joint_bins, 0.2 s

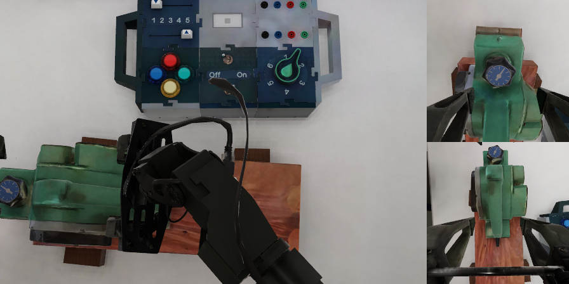R joints 40 18 -11 22 63 129, 348 106 255, 2 49 -87, 99 -10 -3, 69. L joints 2 4 15 -1 70 -88, 364 290 208, -1 -2 -100, 100 -5 -1, 69. Camera 295 -14 907, 17 -1 -98, -1 -100 0

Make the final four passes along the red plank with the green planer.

130 129 128 127 126 125 255 128 127 132 128 126 129 255
